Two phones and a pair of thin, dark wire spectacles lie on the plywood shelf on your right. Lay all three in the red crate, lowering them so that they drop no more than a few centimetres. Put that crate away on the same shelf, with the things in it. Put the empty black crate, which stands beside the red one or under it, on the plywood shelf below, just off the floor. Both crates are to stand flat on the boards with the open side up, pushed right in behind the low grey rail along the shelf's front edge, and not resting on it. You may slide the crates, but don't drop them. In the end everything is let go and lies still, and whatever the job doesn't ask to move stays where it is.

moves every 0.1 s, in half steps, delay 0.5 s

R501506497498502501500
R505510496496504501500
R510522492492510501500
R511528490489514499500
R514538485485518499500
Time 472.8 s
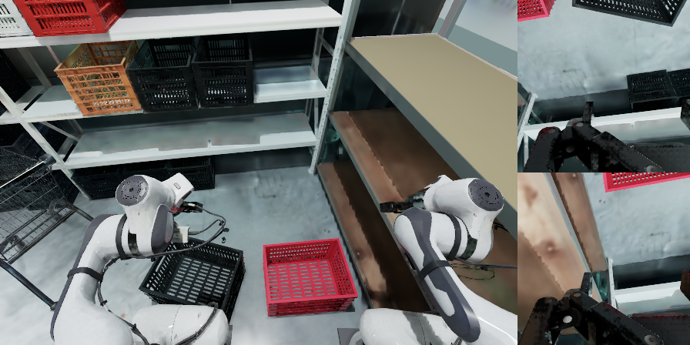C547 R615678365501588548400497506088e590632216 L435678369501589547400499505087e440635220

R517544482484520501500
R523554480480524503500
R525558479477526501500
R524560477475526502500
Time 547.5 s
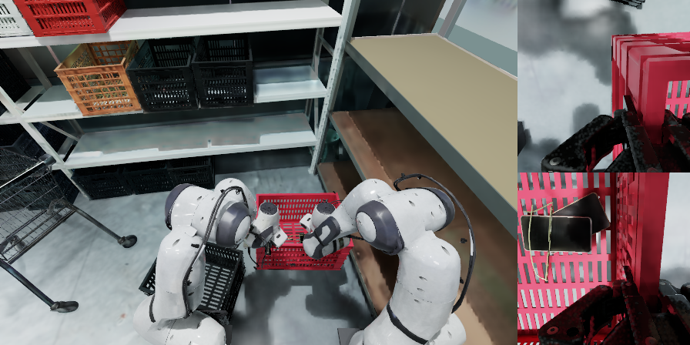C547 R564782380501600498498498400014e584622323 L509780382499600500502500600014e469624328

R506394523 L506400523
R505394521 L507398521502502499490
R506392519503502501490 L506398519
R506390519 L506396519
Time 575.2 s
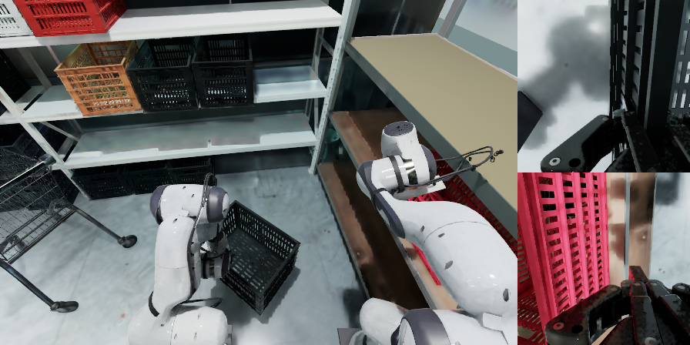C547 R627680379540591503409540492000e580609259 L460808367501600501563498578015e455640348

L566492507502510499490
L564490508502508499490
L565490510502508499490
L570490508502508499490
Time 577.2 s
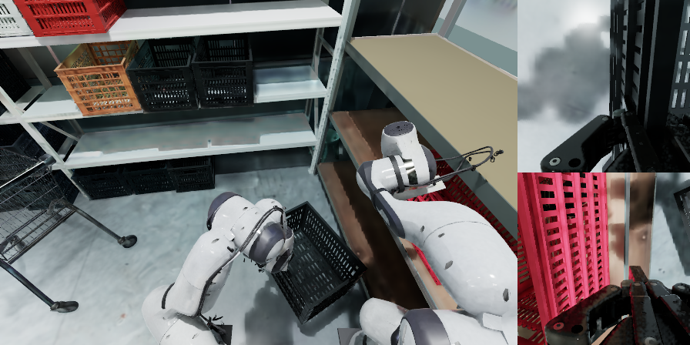C547 R627680379540591503409540492000e580609259 L530801366503600501587497549015e493638328

L572500501502508499490
L573500498502508499490
L574498500500508500490
L575500502501510502490
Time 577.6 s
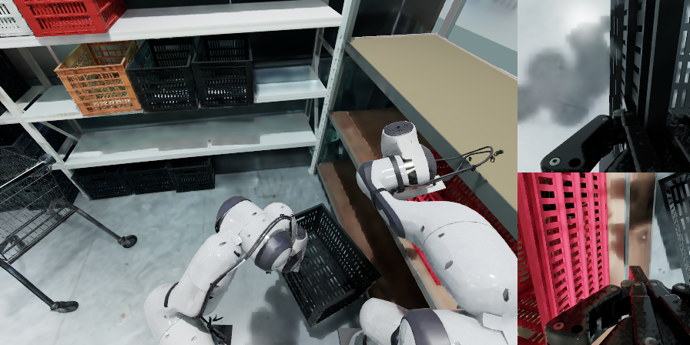C547 R627680379540591503409540492000e580609259 L541801366503600501590497543015e497640326

L575500502500508500490
L575500498502508499490
L575500498502508499490
L575498498500508500490
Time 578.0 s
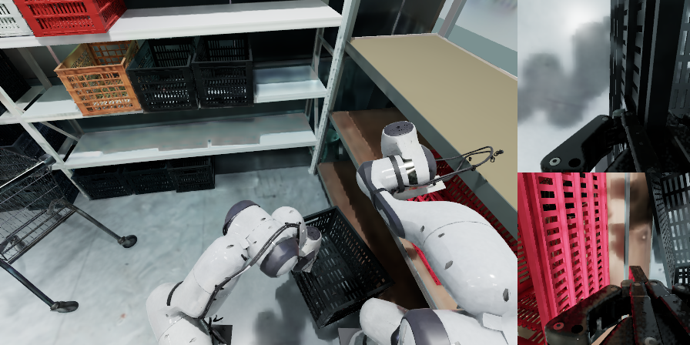C547 R627680379540591503409540492000e580609259 L555801365504600501593496536015e502644324

L575498498500508500490
L575500498500510500490
L575500496500510500490
L577502495500508500490
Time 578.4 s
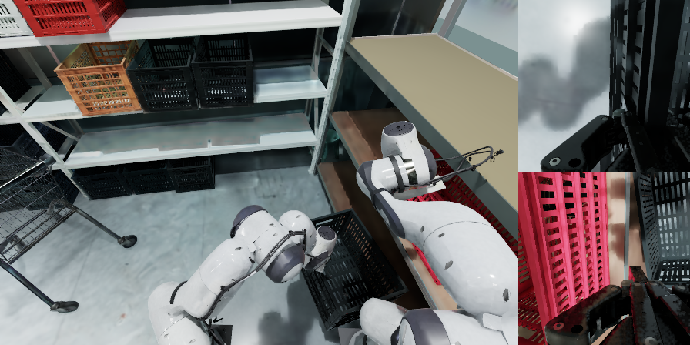C547 R627680379540591503409540492000e580609259 L571801364503600501596496528015e506649322

L577502495499506498490
L577502495499506498490
L576504493500506500490
L574506494500506500490
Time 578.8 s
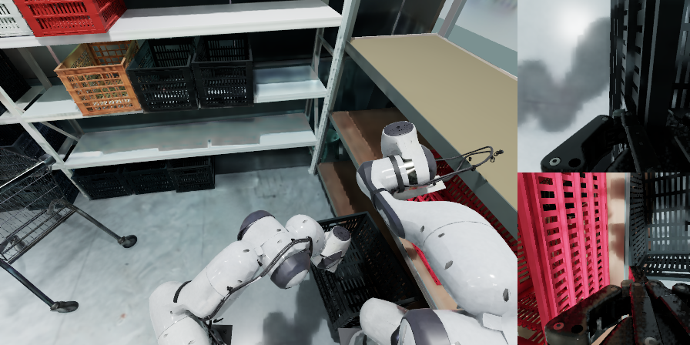C547 R627680379540591503409540492000e580609259 L585801363503600501598497521015e510655321

L571508493500504500490
L565510493500504500490
L557512493
L552514493499502498490
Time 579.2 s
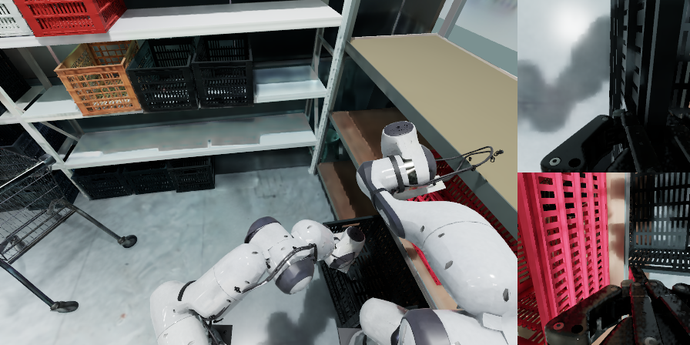C547 R627680379540591503409540492000e580609259 L598801362503600500599497516015e514663321

L539510495
L530508496
L528506495
L531508492500502500490
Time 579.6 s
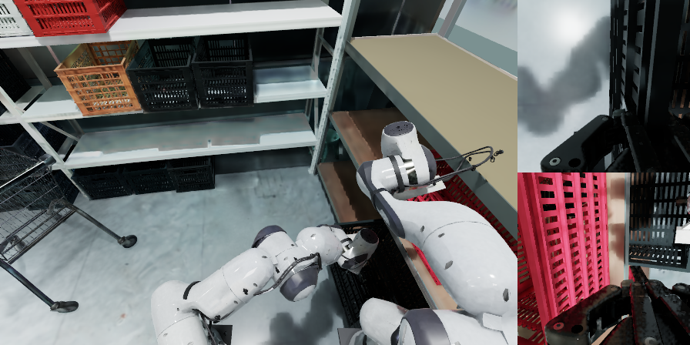C547 R627680379540591503409540492000e580609259 L610803361503600501599497513015e518673319

L528508490
L521508493
L518510496
L518512496
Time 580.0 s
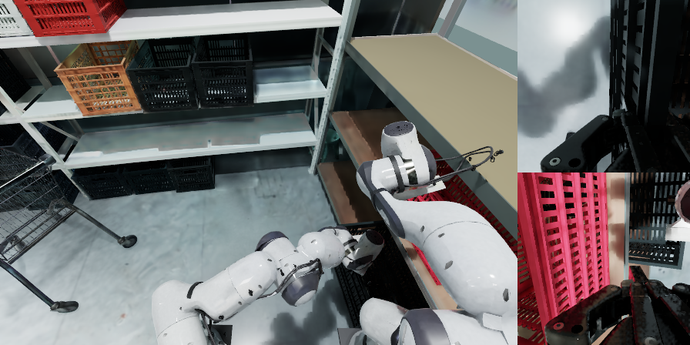C547 R627680379540591503409540492000e580609259 L615805361503600500599497512015e519680319

L517512494
L516508492
L515502493
L510498492
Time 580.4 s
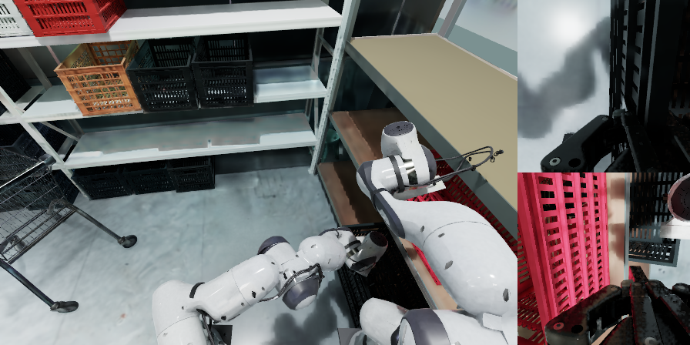C547 R627680379540591503409540492000e580609259 L618807361503600501599497511015e520685318

L508498493
L508498493
L508498493
L506498494
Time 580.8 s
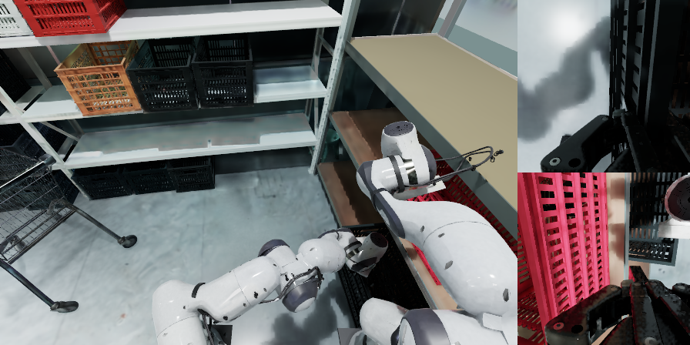C547 R627680379540591503409540492000e580609259 L619810361503600501599497511015e520689318

L503500497
hold
hold
hold
hold
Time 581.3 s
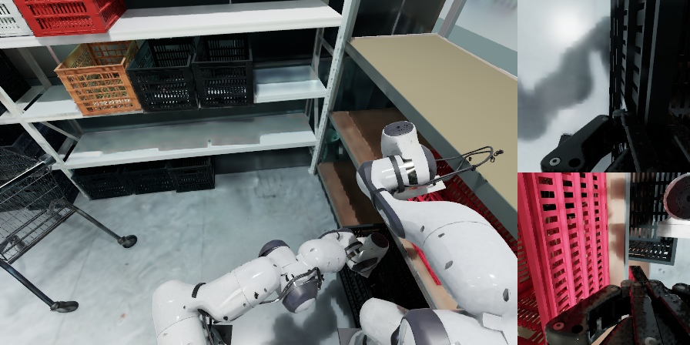C547 R627680379540591503409540492000e580609259 L620809360503600501599497511015e520690317

hold
hold
L500500500500500500540
L500500500500500500540
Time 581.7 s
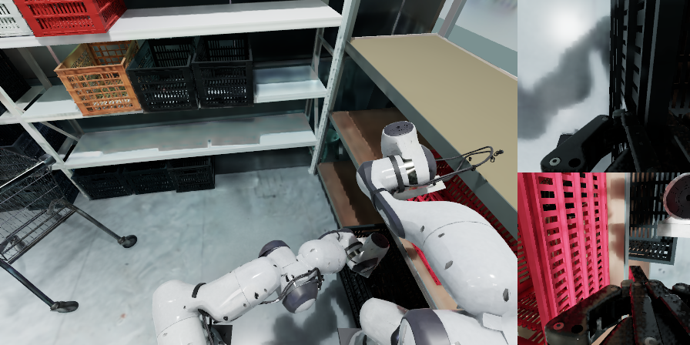C547 R627680379540591503409540492000e580609259 L620809360504600500599496511015e520690317

L500500500500500500540
L481516494498500507540
L489516498501500502540
L496506501500500500540
L497502499501500502533
L496502499499500503523
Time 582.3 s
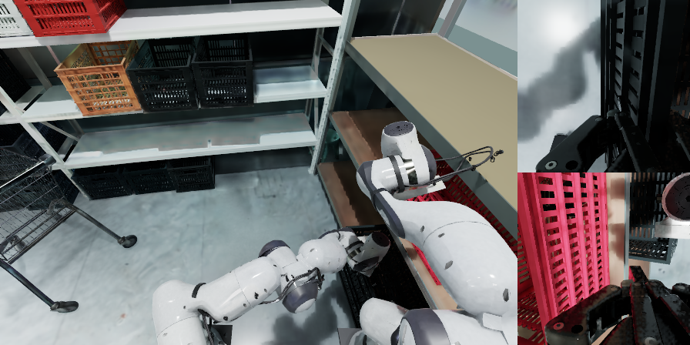C547 R627680379540591503409540492000e580609259 L622807360505600500599495511035e520690317

L500500500500500500513
hold
hold
hold
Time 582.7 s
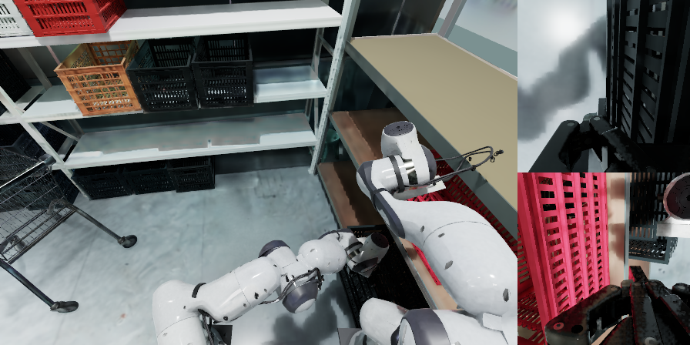C547 R627680379540591503409540492000e580609259 L620809360504600500599496511074e520690317

hold
hold
hold
hold
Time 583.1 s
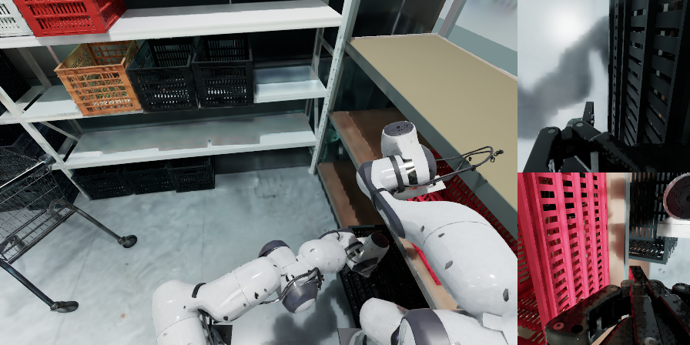C547 R627680379540591503409540492000e580609259 L620809360504600500599496511087e520690317

hold
L500490500
L502482499
L502460499501500496500
L502448499500500494500
L498434501501500491500
L498432501501500491500
L497456497
L486464496499500496500
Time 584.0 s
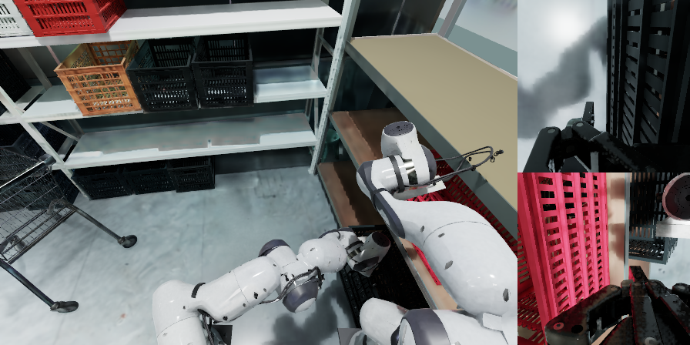C547 R627680379540591503409540492000e580609259 L621805360505600501599495511087e520685318

L480462496500500494500
R500506500 L459458497
R498512501 L442468492
R499526503 L434486491499500498500
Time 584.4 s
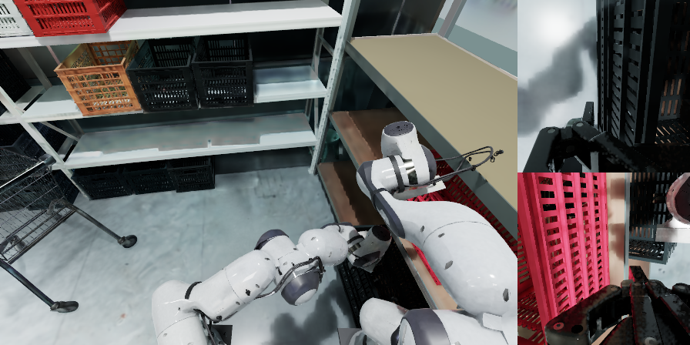C547 R627680379540591503409540492000e580609259 L622792360511599501599489511087e518671318

R499534503 L432488493
R501548504 L428490499501498496500
R501554504 L429492503
R502564506 L431500508
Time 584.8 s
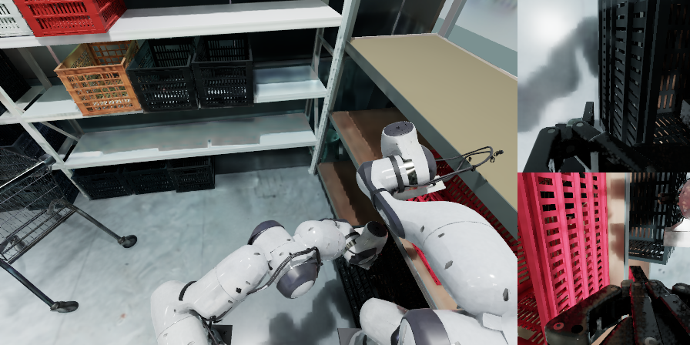C547 R627681379540591503409540492000e580609259 L615784359513599501599487511087e513659319

R502568506 L434502516
R502572506 L434502524501500497500
R500570506 L434504524
R500570506 L434506524
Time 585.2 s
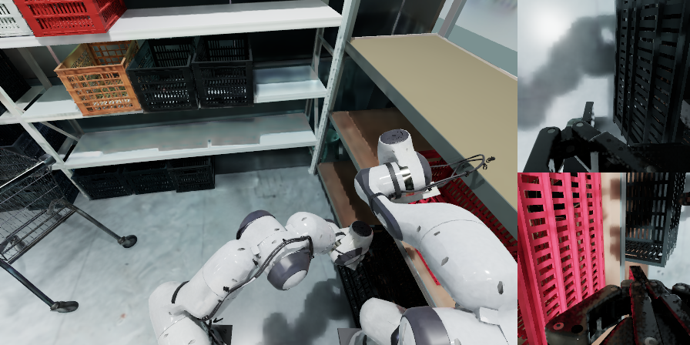C547 R627688379540592503409540492000e580609260 L602782359515599502598485511087e508649320

R500570506 L436506524499500498500
R502570506 L436504524
R502570506 L434506524501500496500
R500570506 L434504524
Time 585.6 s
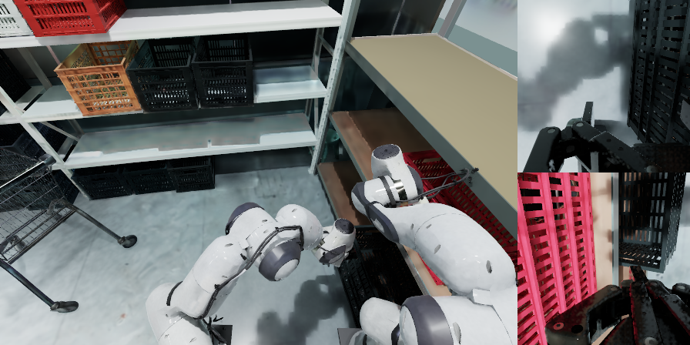C547 R627704380540592503409540492000e582608265 L587783364516599502598484511087e501642323

R500572506 L434506522
R499570504 L434504524
R496568501501500497500 L436504524499500498500
R491568499501500496500 L434504524499498496500
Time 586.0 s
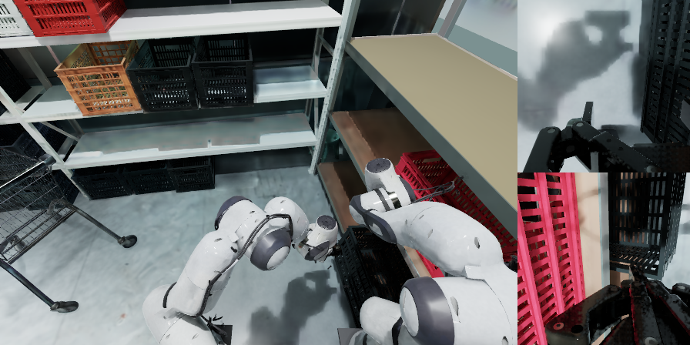C547 R627719381540592503409540492000e585607273 L573784369518598502598482511087e494639327

R491568497500500494500 L434506524
R489568493502500493500 L436506524
R487566492503500491500 L438504523501500497500
R481564487502500489500 L436504524
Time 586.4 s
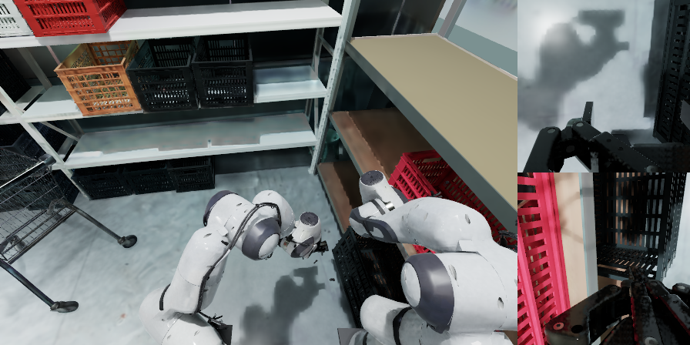C547 R626732381540592503409540492000e588606281 L561786374518598502598482511087e488637331

R478564486502500489500 L432506525
R480564486502500489500 L437506526499500498500
R480564486502500489500 L439504525
R478564486501500489500 L434506524501500496500
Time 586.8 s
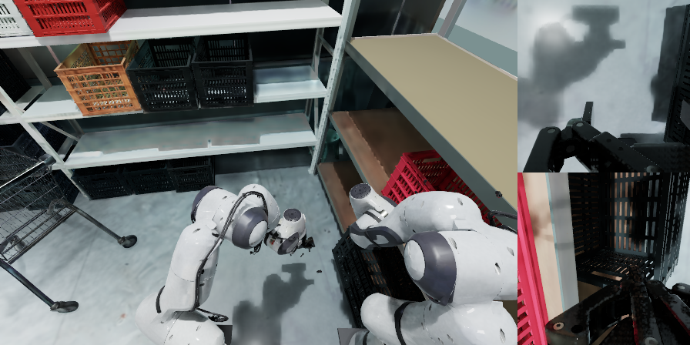C547 R624746379544590503411544492000e594607292 L548787379520598502597480512087e480635336

R479564488502498489500 L434506524
R479564488502498489500 L464504512
R478566486502500487500e508542573 L494502502
R481564487502500487500e498548575 L513500496
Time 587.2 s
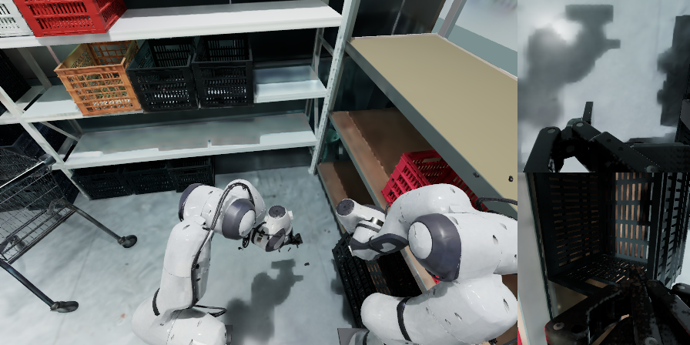C547 R620759375551586504414551492000e602610303 L534788385521598503597479512087e471635340

R479564488502498489500
R480564486502500489500 L493502504
R483566487502500489500 L496502501
R477566487502498489500
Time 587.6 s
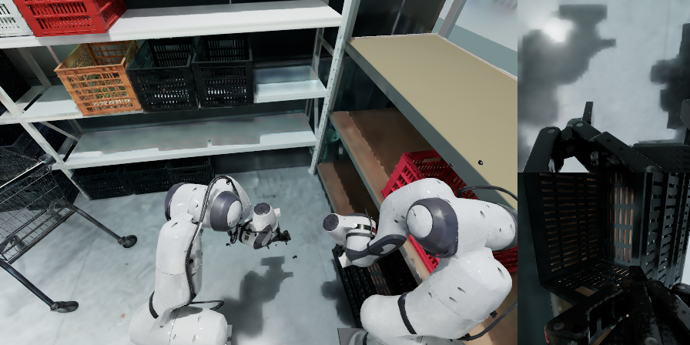C547 R615774371558581504419559492000e608619319 L524789388523597503597477511087e463635342

R478566484502498489500
R485566486502500487500
R485568488502500487500
R488568489501498485500
